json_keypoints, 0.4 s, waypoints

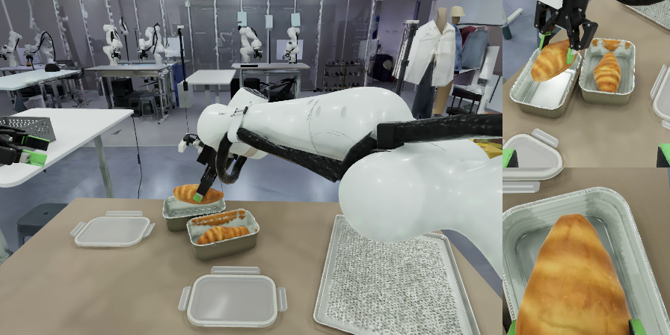R 681 125 109, 10 48 -87, 99 -8 7, 66. L 460 377 324, 44 -77 -46, -87 -50 0, 83. Camera -86 -38 544, 91 1 -42, 1 -100 -1
{"right": {"points": [669.1, 66.5, 213.7, 638.0, 128.1, 106.4, 724.0, 121.2, 112.4]}, "left": {"points": [407.1, 469.5, 379.1, 414.8, 351.4, 323.9, 504.4, 402.6, 323.5]}}

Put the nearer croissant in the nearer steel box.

{"right": {"points": [674.1, 79.5, 215.5, 662.7, 139.0, 109.2, 709.5, 135.8, 112.8]}, "left": {"points": [407.1, 469.6, 379.0, 414.7, 351.4, 323.9, 504.4, 402.5, 323.5]}}
